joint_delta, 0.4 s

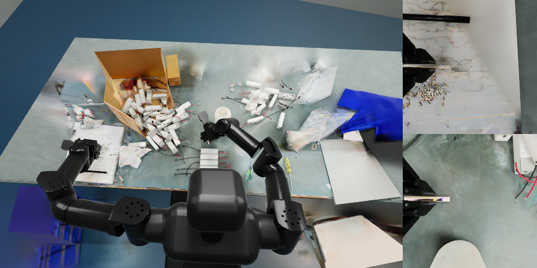R joints -55 -7 72 -58 -102 59 -48, 479 17 17, 19 9 -98, 41 -91 0, 8. L joints -56 82 -95 -74 170 2 51, 328 652 36, 1 20 -98, 100 -4 0, 7. Camera 37 37 1213, 36 1 -93, 5 -100 1

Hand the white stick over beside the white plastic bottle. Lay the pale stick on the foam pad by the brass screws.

R499501501501500500499492 L501499499500500500499493
